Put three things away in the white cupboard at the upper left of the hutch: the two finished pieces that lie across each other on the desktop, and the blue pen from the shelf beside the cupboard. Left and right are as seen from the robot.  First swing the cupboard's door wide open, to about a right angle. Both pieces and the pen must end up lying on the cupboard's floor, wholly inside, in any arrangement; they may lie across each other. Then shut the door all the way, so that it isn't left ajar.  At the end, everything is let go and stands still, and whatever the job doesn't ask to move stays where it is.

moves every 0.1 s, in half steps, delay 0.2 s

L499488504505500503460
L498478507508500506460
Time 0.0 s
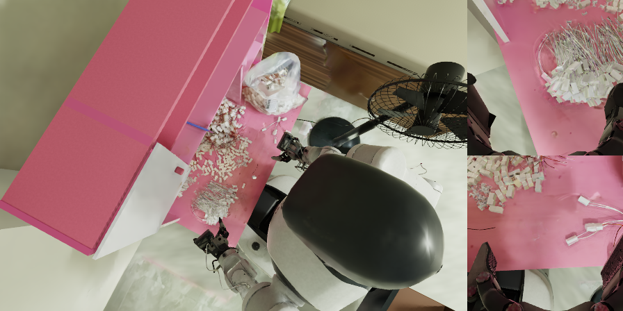C581 R548784309429559537548502588121e657714251 L471777218443556560573502568120e556710125

L497456515516500515460
L497436521524500521460
L497428523526502521463
L497426523526502522478
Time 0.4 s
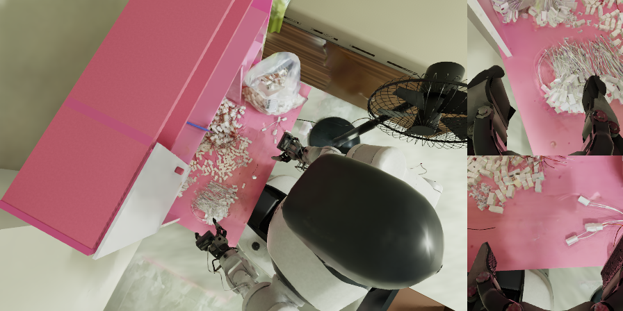C581 R548784309429559537548502588121e657714251 L470769221439545565573502568069e557709125

L495424524527500524492
L498426525526500522500
L498426525526502522500
L496424526528502524500
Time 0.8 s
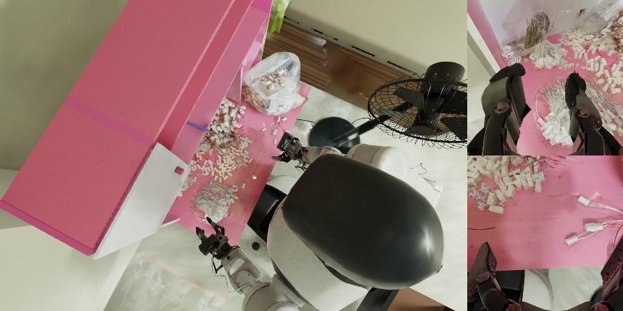C581 R548784309429559537548502588121e657714251 L469753226434521572574501567040e559708125

L494426526528500524500
L496426526526500522500
L496424528527500524500
L496422528527500526500
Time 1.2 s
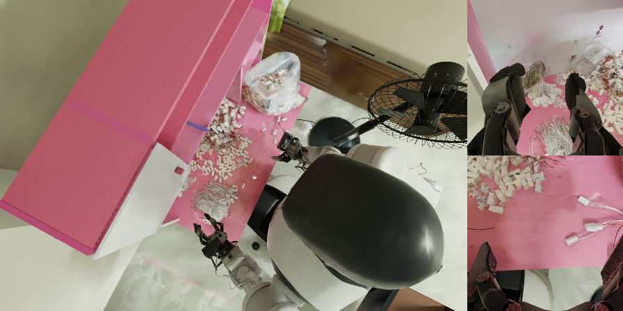C581 R548784309429559537548502588121e657714251 L468737231433494574574501567040e559711128

L500420533521496528500
L505418538517492529500
L509414539518490531500
L510412541518490531500
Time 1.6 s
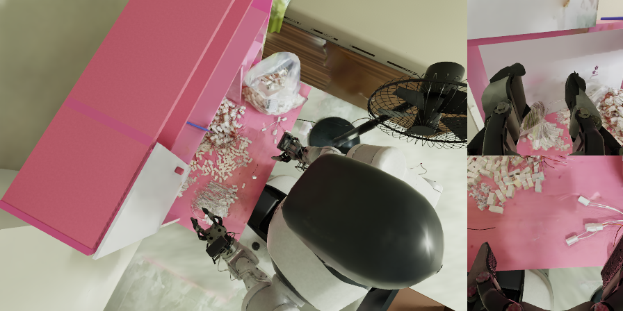C581 R548784309429559537548502588121e657714251 L468720237436468570572505569040e557718134

L510414541516490531500
L510414541516490531500
L510414541516488531500
L512414540516488533500
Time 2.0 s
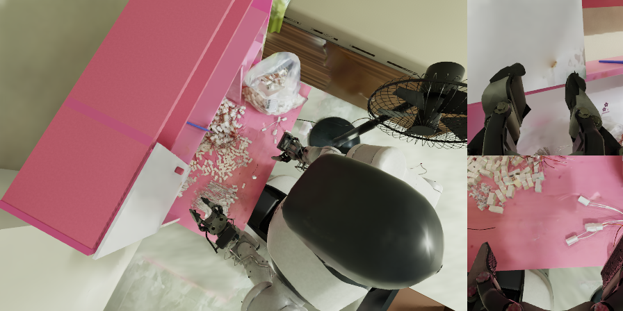C581 R548784309429559537548502588121e657714251 L470702245441447560565513575040e555726144

L512414540516490533500
L510414541516490531500
L511416538515490529500
L511420536515492529500
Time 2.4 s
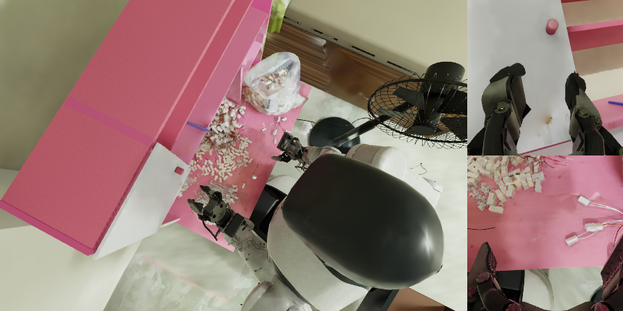C581 R548784309429559537548502588121e657714251 L473685253451428549554519582040e550735157

L507444527512494522500
L504464517507496513500
L502484510501498506500
L501494504
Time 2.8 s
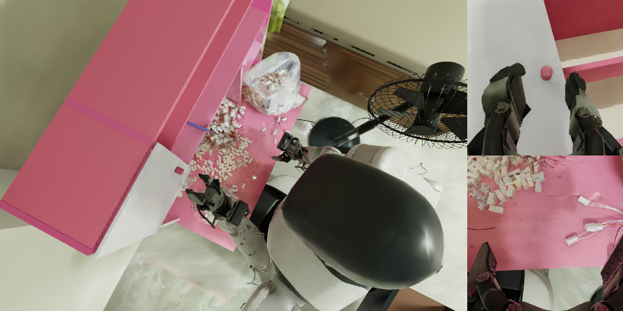C581 R548784309429559537548502588121e657714251 L475671259462416539545521587040e543740169

hold
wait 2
L493496506
L486490510
L473482517
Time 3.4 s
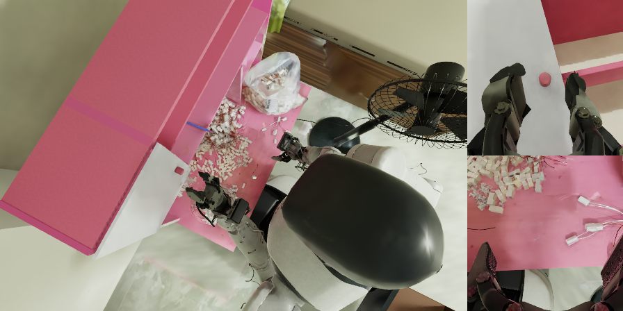C581 R548784309429559537548502588121e657714251 L475670260464415539544521587040e542740171

L464476523
L469478518
L478482512e464506515
L485490508e470504503
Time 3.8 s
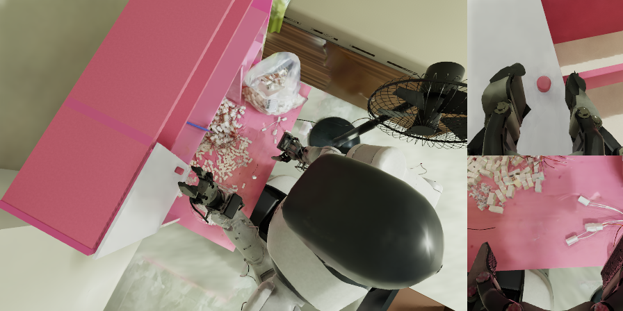C581 R548784309429559537548502588121e657714251 L469666264464416539544521587040e537741176

L495494505
L499498502500502500460
L500500502500500500460
L500502502500500500474
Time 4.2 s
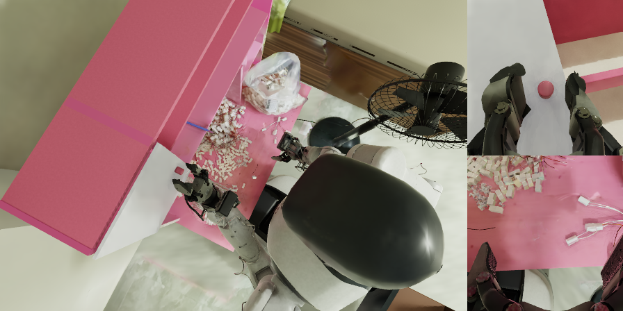C581 R548784309429559537548502588121e657714251 L467664265464415539544521587033e533742177

L500502502500500500483
L500502502500500500483
L500502502500500500483
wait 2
L509500496500506500490
L520500489500512500490
L537500475500524500490
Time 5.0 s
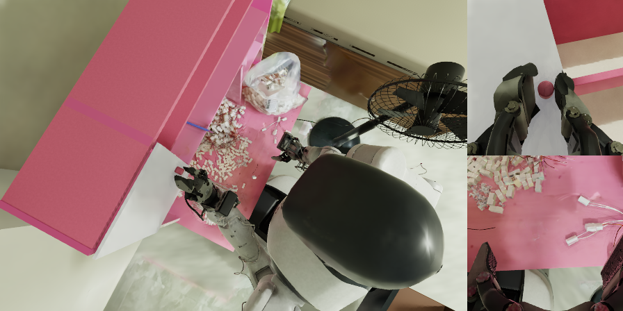C581 R548784309429559537548502588121e657714251 L467664265464415539545521587017e533742177

L549500463500532500490
L553500454498534500490
L552500450498536500490
L548500445499536502490
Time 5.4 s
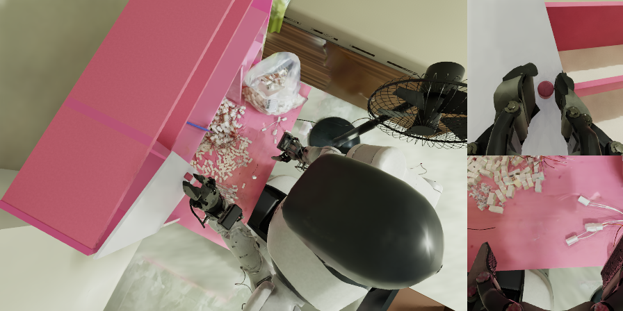C581 R548784309429559537548502588121e657714251 L474664259471415544560520577017e533741167

L545500442499536502490
L541500439499536502490
L538502437499536502490
L531500435499536502490
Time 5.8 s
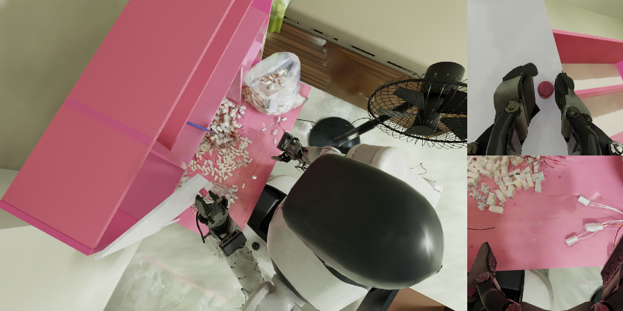C581 R548784309429559537548502588121e657714251 L484664248485415551579520557017e533736150

L527500434498536500490
R504502507501496498460 L523500433498534500490
R507502513503492495460 L518502432499534502490
R515504529510484489460 L512502431498532500490
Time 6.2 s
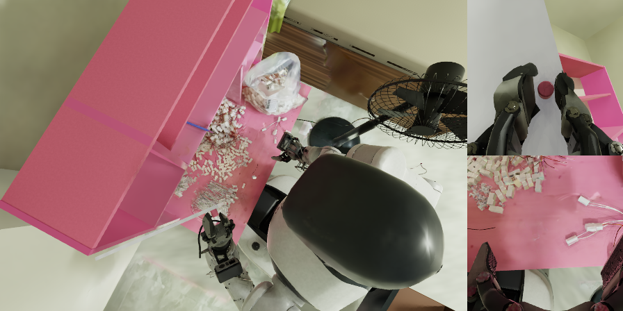C581 R548784309429560537547502588114e657714252 L490664234499415552592519533017e531728133

R522506540513476487460 L508500432498528499490
R527508551515474484460 L503500436497520497490
R528508555515474484464 L499500438497514495490
R528506555515472484480 L496500439496512493490
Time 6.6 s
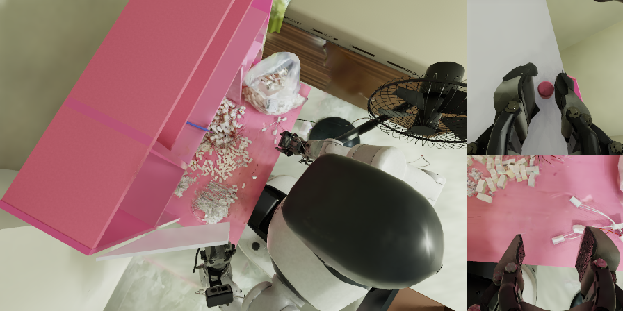C581 R551785315429563531535494593053e660713260 L492664219510415551598518511017e530716121

R530508555516472482492 L494500440496510491490
R530508555516472482500 L490500441496510491490
R529508553515472484500 L486500442496512493490
R517504535510484491500 L492500467497508497490
